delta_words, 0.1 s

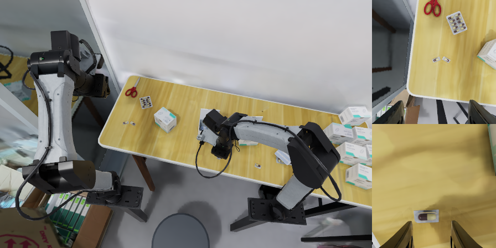R 160 825 350, -1 100 5, 42 -4 91, 35. L -276 561 453, 5 90 44, 100 -2 -8, 56. Camera 862, 2 86 51, 100 -2 0

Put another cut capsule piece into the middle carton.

R right 2 down 7 near 7 tipnear 2 ccw 1 close 1 L tipaway 0 open 1
